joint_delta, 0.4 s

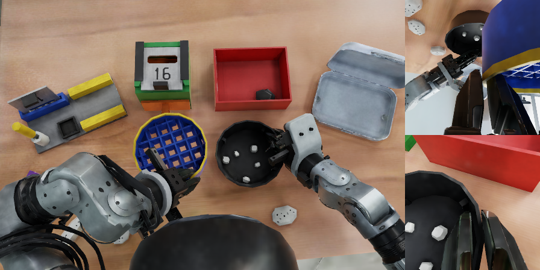R joints -12 -50 18 -22 57 30 -3, 278 -130 28, 69 43 -58, 41 -89 -17, 8. L joints -61 55 -26 -42 33 -73 -71, 186 28 149, 33 -54 -77, 86 52 0, 6. Camera 113 16 689, 25 -1 -97, -4 -100 0

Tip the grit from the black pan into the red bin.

R499464451441576545471492 L500500500500500500500494
